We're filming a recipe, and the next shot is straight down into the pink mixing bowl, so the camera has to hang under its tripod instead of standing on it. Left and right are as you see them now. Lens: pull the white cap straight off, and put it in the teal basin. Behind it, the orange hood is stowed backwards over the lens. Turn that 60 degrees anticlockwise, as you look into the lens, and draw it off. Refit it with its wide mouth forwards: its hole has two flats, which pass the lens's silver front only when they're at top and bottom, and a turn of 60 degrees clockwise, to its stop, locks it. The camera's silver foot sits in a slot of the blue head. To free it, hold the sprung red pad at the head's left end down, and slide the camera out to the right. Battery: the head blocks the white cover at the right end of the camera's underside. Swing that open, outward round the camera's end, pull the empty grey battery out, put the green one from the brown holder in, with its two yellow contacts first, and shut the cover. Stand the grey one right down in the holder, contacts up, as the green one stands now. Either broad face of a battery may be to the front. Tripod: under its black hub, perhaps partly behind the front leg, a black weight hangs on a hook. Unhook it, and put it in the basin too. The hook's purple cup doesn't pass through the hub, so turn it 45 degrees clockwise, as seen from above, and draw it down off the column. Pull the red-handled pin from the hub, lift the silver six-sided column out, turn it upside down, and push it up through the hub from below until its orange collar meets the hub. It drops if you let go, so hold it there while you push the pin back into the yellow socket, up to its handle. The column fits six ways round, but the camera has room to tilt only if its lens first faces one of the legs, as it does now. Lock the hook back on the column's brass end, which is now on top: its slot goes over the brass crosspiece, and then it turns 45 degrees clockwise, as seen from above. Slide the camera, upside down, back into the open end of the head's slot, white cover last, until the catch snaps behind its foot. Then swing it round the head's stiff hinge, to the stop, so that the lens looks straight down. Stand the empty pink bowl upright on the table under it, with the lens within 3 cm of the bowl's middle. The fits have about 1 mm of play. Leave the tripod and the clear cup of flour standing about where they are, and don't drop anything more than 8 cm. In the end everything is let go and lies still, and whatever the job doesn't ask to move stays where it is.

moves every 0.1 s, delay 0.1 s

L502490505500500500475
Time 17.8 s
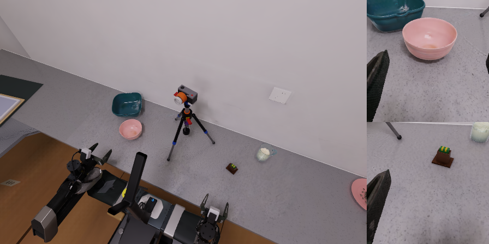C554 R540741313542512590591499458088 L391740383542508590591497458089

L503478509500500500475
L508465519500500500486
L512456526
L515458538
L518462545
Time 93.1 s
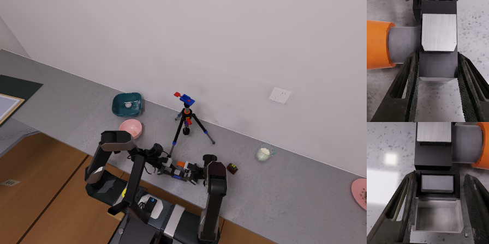C554 R502773356431568525533499594041 L487775360578556473467500406032

R500501499499500500460
R500501499499500500460
R501501500500500500474
R501501499500500500474
R501501500499500500474
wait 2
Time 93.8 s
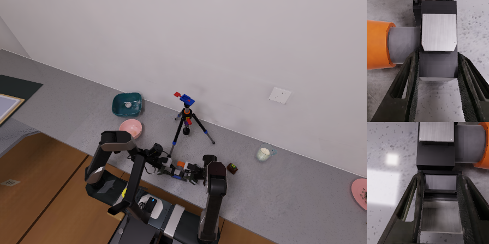C554 R502773356431568524533500594027 L487775360578556473467500406032

hold
hold
R500497501
R500493502
R500487503
R500483504
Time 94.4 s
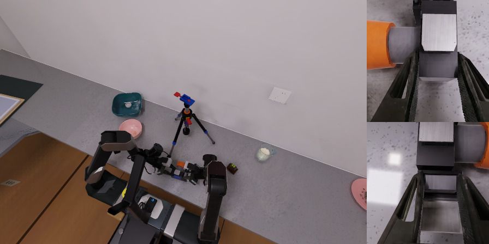C554 R502773356430568522533503594027 L487775359578556473467500406032

R501473504
R501466503
R511470504502503498490
R520478505500505497490
R529492504497508497490
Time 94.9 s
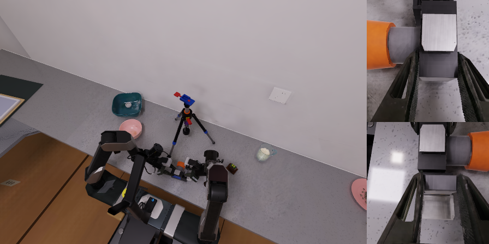C554 R504763356432570522535504594027 L487775359578556472467500406032

R533504502495510496490
R534510500494510496490
R536514497492510496490
R536512495491510498490
R536511495492511498490
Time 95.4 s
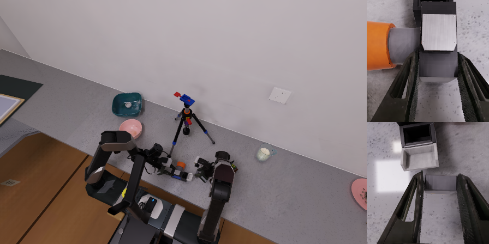C554 R520766355440577524549511587027 L487775359578556473467500406032

R536510492492511499490
R535510489492511499490
R535509488492511499490
R532508487492510500490
R531507486492510500490
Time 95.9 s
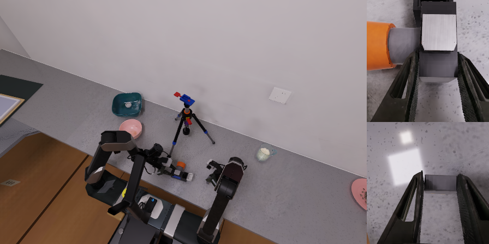C554 R536772349446582521563522575027 L487775359578556473467500406032

R519504492483526505490
R507500498474542509490
R501498501472545510490
R500498502473545510490
R500498502473545510490
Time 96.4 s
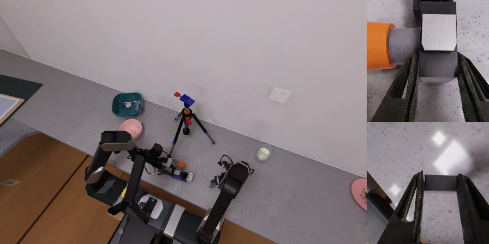C554 R543774346447583519585552510027 L487775359578556473467500406032

R500498502473545510490
R500497502473545510490
R500497502473545511490
R499497501472546511490
R499498501472545510490
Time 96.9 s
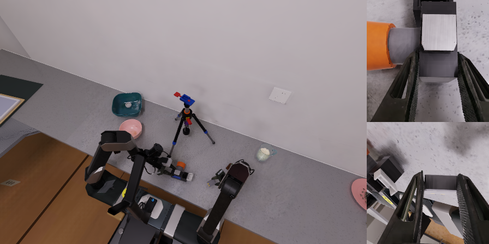C554 R543774346448583520542545421027 L487775359578556473467500406032

R509500494483528506490
R518503487492512502490
R525504480492510502490
R527505476492511503490
R526504478493510503490
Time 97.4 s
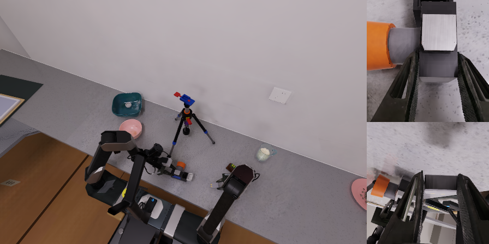C554 R549775339447583517503522403027 L487775359578556473467500406032

R524503476492511503490
R523502473492511504490
R521502474493510504490
R519502474494511505490
R516502475495510506490
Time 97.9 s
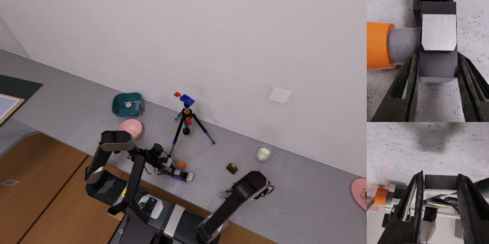C554 R559777326444582514486508401027 L487775359578556473467500406032

R513502477495509505490
R508502488497506502490
R504506494499504501490
R503510497
R502511496500502501490
